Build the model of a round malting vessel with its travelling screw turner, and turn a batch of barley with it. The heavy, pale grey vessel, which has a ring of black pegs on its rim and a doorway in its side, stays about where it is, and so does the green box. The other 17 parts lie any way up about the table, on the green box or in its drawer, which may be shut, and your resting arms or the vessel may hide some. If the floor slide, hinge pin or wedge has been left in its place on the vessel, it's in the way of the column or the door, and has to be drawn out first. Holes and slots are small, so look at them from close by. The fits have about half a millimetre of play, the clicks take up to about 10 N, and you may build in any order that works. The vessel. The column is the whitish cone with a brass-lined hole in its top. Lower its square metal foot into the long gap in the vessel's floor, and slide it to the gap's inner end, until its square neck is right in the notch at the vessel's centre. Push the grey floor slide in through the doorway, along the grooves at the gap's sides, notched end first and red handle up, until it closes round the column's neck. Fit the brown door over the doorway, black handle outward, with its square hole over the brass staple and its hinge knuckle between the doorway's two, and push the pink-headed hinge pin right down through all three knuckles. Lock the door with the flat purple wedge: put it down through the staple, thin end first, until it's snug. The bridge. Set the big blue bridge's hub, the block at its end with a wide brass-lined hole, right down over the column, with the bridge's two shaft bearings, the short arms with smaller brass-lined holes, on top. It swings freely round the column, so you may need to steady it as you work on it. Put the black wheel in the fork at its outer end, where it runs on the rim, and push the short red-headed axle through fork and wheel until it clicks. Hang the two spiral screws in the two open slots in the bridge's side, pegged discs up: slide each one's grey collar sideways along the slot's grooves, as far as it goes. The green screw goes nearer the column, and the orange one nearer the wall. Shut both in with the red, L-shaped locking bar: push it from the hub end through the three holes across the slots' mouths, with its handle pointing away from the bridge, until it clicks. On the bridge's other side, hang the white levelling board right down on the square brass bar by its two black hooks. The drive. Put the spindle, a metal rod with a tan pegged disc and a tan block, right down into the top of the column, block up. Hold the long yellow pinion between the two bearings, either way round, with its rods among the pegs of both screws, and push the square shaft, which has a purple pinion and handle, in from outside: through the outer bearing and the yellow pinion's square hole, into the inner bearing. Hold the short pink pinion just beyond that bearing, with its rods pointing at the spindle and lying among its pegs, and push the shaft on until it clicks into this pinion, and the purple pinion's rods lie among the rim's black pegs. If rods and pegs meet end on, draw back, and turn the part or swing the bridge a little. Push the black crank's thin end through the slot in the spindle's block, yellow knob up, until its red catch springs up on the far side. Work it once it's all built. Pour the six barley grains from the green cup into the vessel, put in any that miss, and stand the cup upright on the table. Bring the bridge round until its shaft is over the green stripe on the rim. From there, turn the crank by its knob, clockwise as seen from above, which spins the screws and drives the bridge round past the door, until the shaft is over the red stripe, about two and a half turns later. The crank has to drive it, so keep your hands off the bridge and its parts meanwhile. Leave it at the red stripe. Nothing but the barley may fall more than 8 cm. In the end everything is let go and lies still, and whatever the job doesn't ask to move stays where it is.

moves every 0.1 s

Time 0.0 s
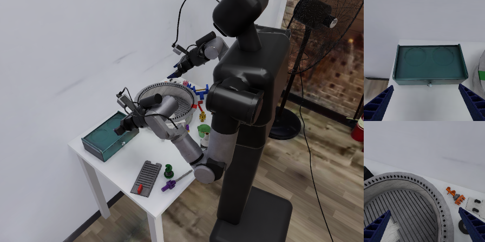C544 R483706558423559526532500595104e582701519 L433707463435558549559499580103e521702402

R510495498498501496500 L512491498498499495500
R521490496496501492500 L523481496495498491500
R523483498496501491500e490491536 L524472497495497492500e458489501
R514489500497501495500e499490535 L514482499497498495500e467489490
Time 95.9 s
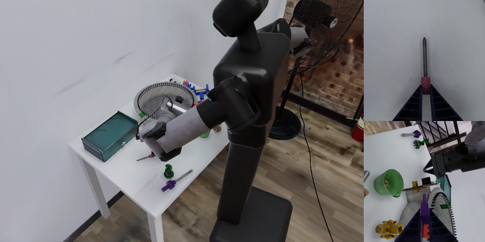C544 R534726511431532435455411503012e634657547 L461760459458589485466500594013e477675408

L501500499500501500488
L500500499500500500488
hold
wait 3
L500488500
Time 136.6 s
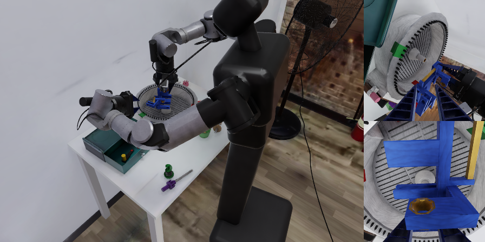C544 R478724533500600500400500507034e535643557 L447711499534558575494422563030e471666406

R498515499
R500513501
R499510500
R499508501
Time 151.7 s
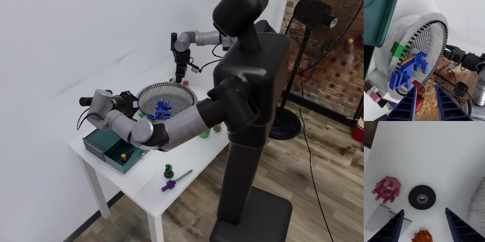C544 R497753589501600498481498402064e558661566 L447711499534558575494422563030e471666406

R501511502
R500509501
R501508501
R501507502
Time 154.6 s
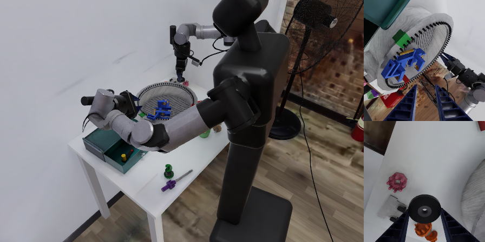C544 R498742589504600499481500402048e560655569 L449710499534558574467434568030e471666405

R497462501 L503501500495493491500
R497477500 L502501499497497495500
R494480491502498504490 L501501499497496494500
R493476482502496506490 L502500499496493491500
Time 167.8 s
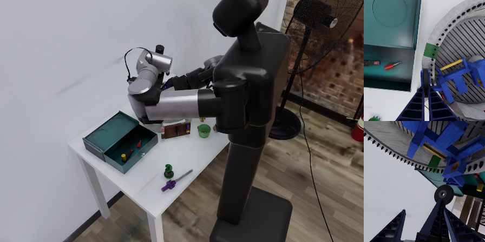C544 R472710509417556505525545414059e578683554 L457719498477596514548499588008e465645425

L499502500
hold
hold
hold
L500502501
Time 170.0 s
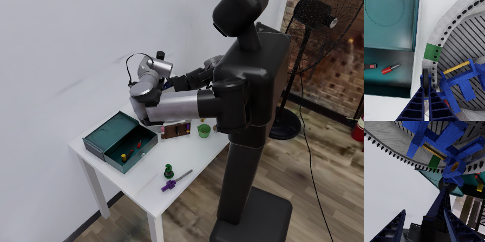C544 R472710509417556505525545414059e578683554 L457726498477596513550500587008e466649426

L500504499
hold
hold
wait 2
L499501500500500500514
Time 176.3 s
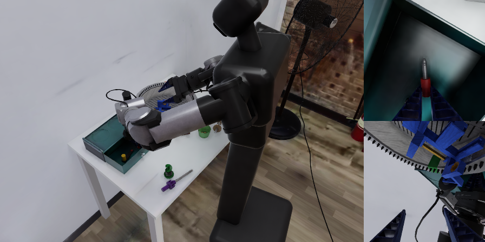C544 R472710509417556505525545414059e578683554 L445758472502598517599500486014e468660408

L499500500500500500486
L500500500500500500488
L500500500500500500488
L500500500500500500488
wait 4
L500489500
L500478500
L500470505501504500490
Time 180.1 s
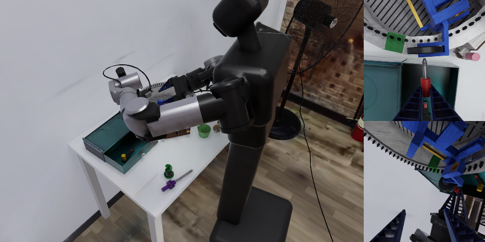C544 R472710509417556505525545414059e578683554 L451732486515595526586500448013e465652411

L502499503
L502499503
L501498503
L502498502
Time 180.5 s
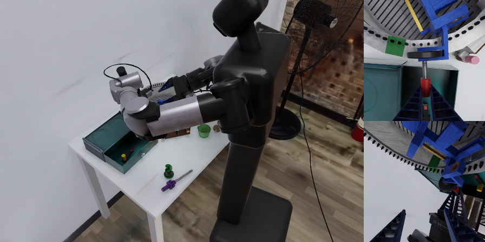C544 R472710509417556505525545414059e578683554 L452732488516595526586500448013e465652411

hold
hold
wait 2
L500500502
L502500504
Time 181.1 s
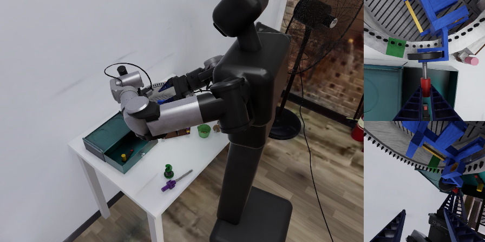C544 R472710509417556505525545414059e578683554 L452731488515595526586501448013e465652412

L503501505
L503501505
L502500503
hold
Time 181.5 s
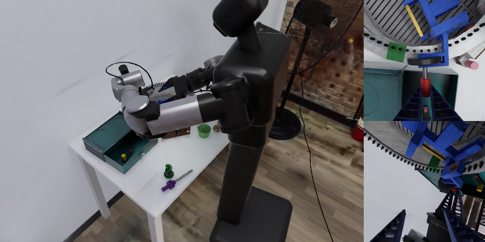C544 R472710509417556505525545414059e578683554 L453731490515595526586501448013e465652413

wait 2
L502500503
L503500505
L504500507
L503500506
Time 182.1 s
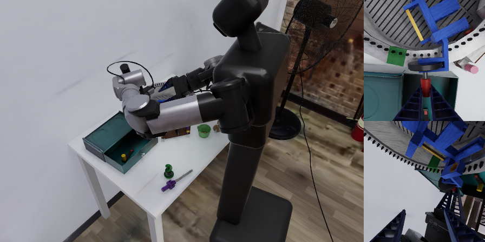C544 R472710509417556505525545414059e578683554 L454731491515595526586500448013e465652415

L502500505
L502500505
L503500505
L503500504
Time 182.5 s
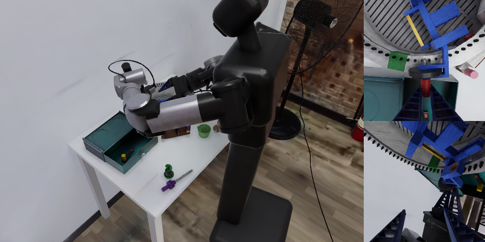C544 R472710509417556505525545414059e578683554 L455731493515595526586500448013e465652416

L501500502
hold
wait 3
L501500501500500500514
L501500501500500500509
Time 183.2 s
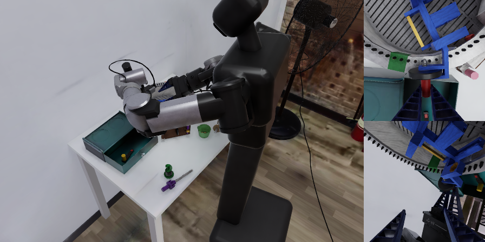C544 R472710509417556505525545414059e578683554 L455731494515595526586500448019e465652417

L501500500500500500506
hold
hold
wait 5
L498488495
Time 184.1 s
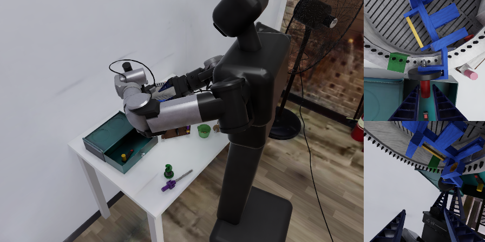C544 R472710509417556505525545414059e578683554 L455731493515595526586500448022e465652415

L497475491
L503484482499495501500
L512500474497491501500
L517510469495491500500
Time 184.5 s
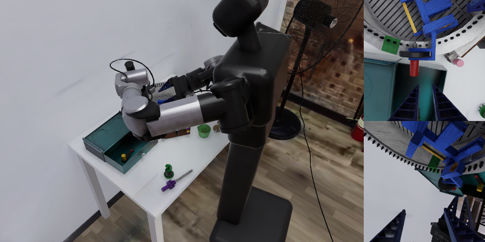C544 R472710509417556505525545414059e578683554 L457727484512596524591500457022e464649407

L511506483497496500500
L511507483498496500514
L513510475497492501514
L516514468495491501507
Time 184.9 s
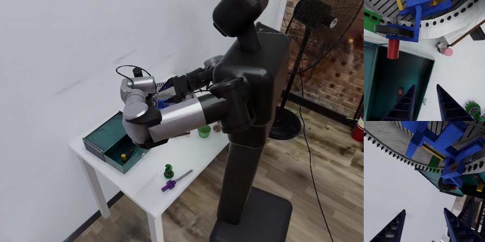C544 R472710509417556505525545414059e578683554 L460730476509597521594499466035e465649401

L512509481497495500500e504507486
L512508481497495500505e505508486
L514510476497491500505
L516512470496491500500
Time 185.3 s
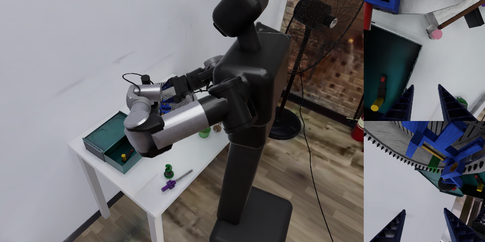C544 R472710509417556505525545414059e578683554 L466735465506598516598498479040e467651393

L511508480497495500500
L512508480497495500505
L513511474496491501505
L517514469495491501500
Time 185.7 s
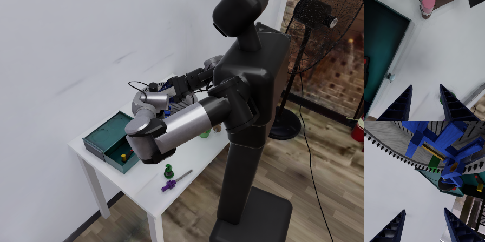C544 R472710509417556505525545414059e578683554 L471739455503599512600499491044e469651387

L512508480497495500500
L512508479497495500510
L512511474496491501510
L516513470496491500506
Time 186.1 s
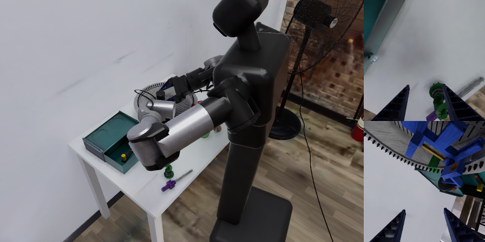C544 R472710509417556505525545414059e578683554 L475743444500600507600500502054e471652381

L512508479497494500500e508506487
L510507483498495500505e507506490
L508506486498495500505
L508506486498496500500
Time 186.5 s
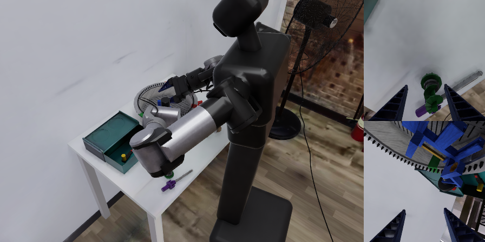C544 R472710509417556505525545414059e578683554 L479747437500600504600500510059e474653377

L506505488498497500500
L506504490498497500500
L504503492
L504502493499498500500
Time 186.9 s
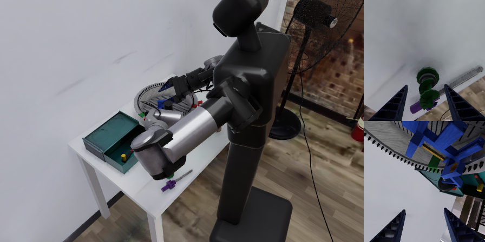C544 R472710509417556505525545414059e578683554 L481748433499600502599501514059e475653375

L502502494
L502502495499499500500
L503502495499498500500
L503502495
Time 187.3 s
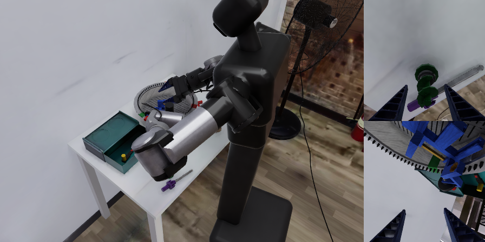C544 R472710509417556505525545414059e578683554 L482749431499600501599501516059e476653374

L502502496
hold
hold
hold
L500508501
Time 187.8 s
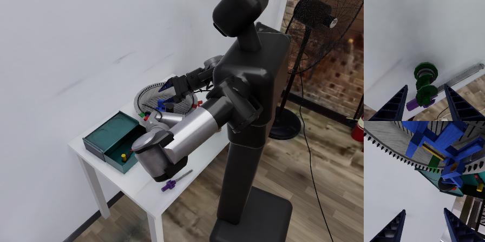C544 R472710509417556505525545414059e578683554 L482750431499600500599501517059e476654374

L500515501
L501514500
L501511500
L501510501
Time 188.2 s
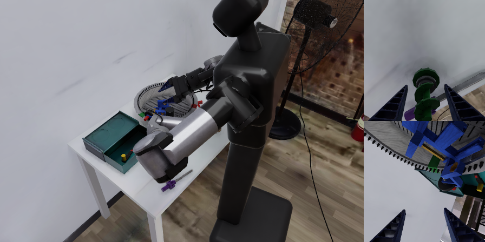C544 R472710509417556505525545414059e578683554 L482755431499600501599501517059e477657374

L501509500
L500507500
L500507500
L500507500
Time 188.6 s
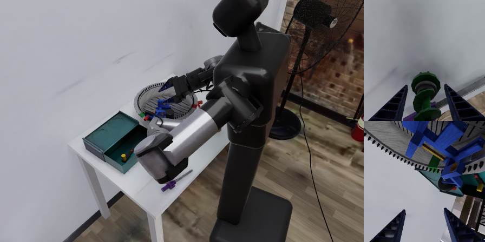C544 R472710509417556505525545414059e578683554 L482758431499600500599501517059e477659375

L500507500
L500506501
L500504500
hold
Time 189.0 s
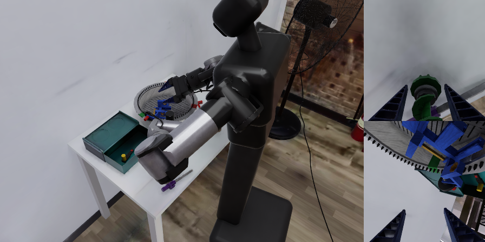C544 R472710509417556505525545414059e578683554 L482760431499600500599501517059e477660375

L500501500500500500460
L500500500500500500460
L500500500500500500460
L500500500500500500460
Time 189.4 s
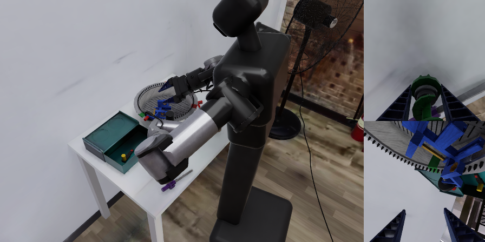C544 R472710509417556505525545414059e577683555 L482760431499600500599501517044e477659375

L500500500500500500460
L500500500500500500460
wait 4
R504500499503495495500 L500489501
R507501498506490489500 L500477502501499500490
R505495499506488490500 L498473515506495497490
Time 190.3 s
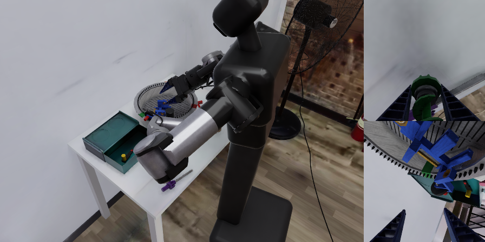C544 R474711508424565500538545419059e574678559 L483754432501600502598499519044e477657374

R505495499505487491500 L499476525511492494490
R506497499504486492500 L497479530513491494490
R506496499503485493500 L498482529513491493490
R506498500502485494500 L498483529513490493490
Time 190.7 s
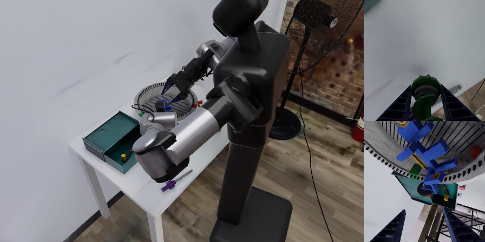C544 R478711506434574487561542433059e571666567 L484746444510597521594484530044e477652371

R505497500500484496500e505479512 L497483528513489493490
R507498499498483498500e511481511 L498484529513490492490
R507499500497484500500 L497484528512490493490
R508501501496485502500 L497483529512490493490
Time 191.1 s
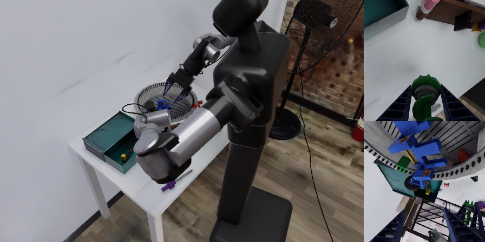C544 R481711504441575471576539448059e575658571 L484740455516591538587468538044e478651370

R507500500495485504500 L498483529513490492490e506507495
R509502500494487507500 L498484528513490493490e507509495
R508502500494488509500 L499484529513489492490
R510504499494490510500 L499483529513490492490
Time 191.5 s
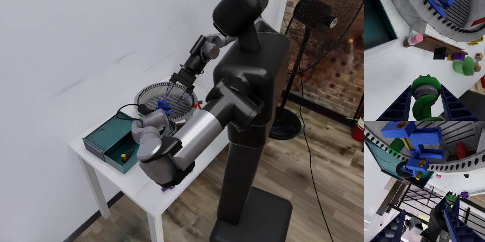C544 R485710503442566452581544463059e582651574 L484733467520580557576451542044e480653368

R508502500494492512500 L498483529513490493490
R509503500494494514500 L499483529513490492490
R508502501495496516500e529529488 L500484529513490492490
R507501499494498518500e537542478 L499484529513490492490
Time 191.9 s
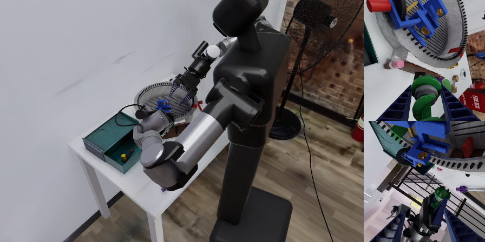C544 R488710502436550441575558469059e590656572 L484726479519565574564435541044e482658368

R507501500494499518500e541551467 L500483529513490491490
R504501502496501510500e526533476 L499484526512491493490
R500501504498502502500 L499487522509492494490
R499498501 L499489518507494495490
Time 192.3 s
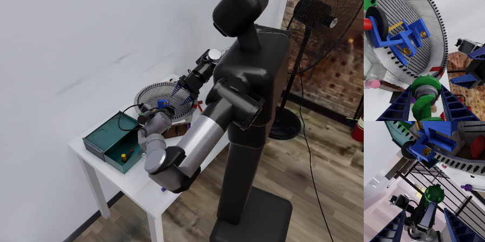C544 R490710502430536438565568467059e600669564 L484719491514549586549421536044e485665369

L499494510505497498490e507511502
L499495508504497498490e507511501
L499494509504496497490
L499493509504497497490
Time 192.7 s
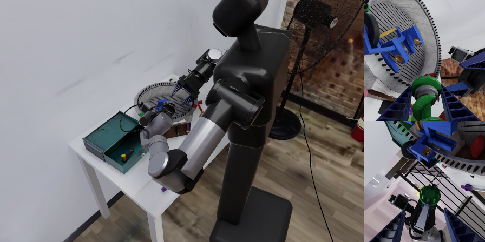C544 R490710502430536438565568467059e600669564 L484717495512543590544417534044e488669370

L500495507503498498490
L499496506503498499490
L500496506503498498490
L499496506503498498490
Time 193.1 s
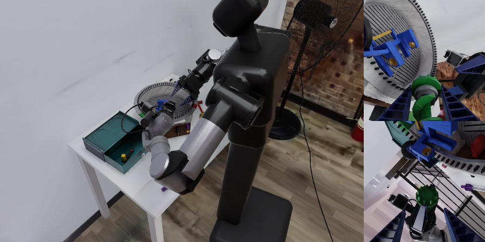C544 R490710502430536438565568466059e600669564 L484715497511539592541415531044e489671370

L499496506503498499490
L499497505502498499490
L499498502
hold
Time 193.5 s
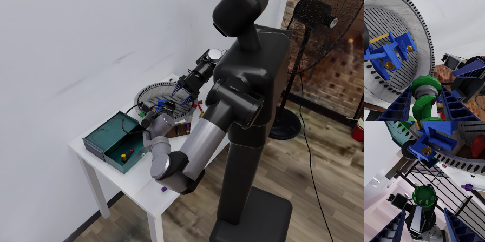C544 R490710502430536438565568466059e600669564 L484714499509537593540413530044e489672371

hold
hold
R494503495499501499500
R489505491
R490505491
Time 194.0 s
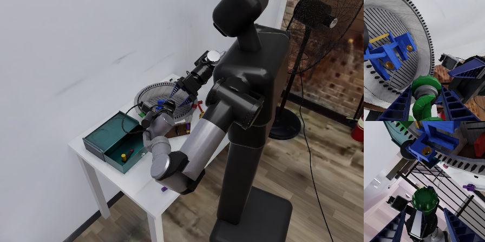C544 R487711499430536438565567465059e597670564 L484714499509537593540413530044e489672371

R492505493
R493505494
R494504495
R495503497500501500500
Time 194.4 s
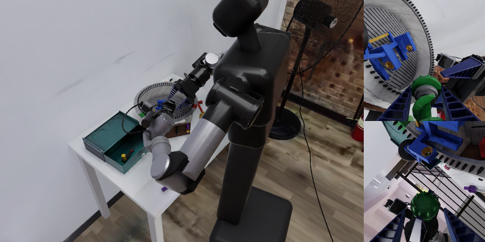C544 R485712497430536439565567465059e594672563 L484714499509537593540413530044e489672371

R496503497
R496503497
R495503497
R495503497
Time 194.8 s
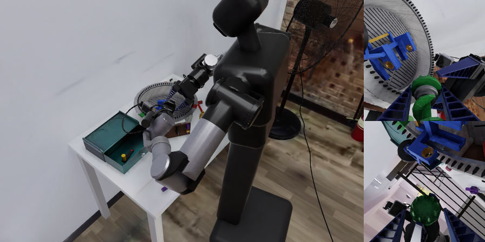C544 R483713496429536439565567464059e593672563 L484714499509537593540413530044e489672371

R497503498
R499502499
R499501500
R499500500501500500460
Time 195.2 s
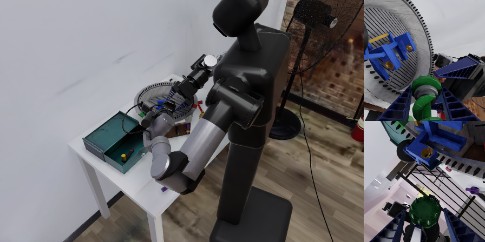C544 R483713495429536439565567464059e592673563 L484714499509537593540413530044e489672371

R499501501501500500460
R500501501501500500460
R500501501500500500460
R500501501500500500460
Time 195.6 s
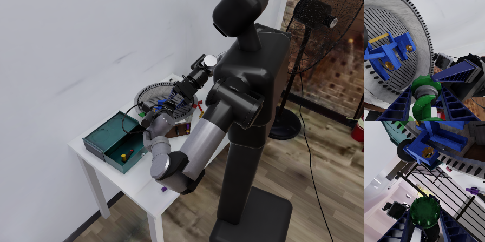C544 R483713495429536439565568465044e592673563 L484714499509537593540413530044e489672371

R500501501500500500460
hold
hold
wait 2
L500500500500500500514
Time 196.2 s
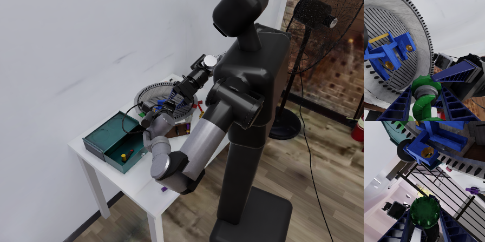C544 R483713495429536439565567465044e592673563 L484714499509537593540413530045e489672371

L500500500500500500512
L500500500500500500510
R500498498
R500498498
R500498499
L500497493
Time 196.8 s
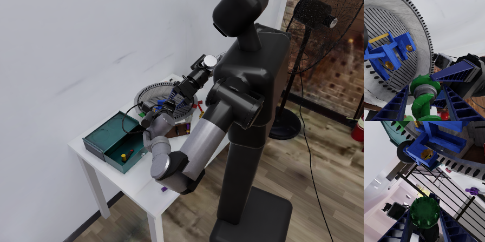C544 R483714495429536439565567465044e592673563 L484714498509536593540413530055e489672370

L499495487
L499496486
L500498492
L500498494
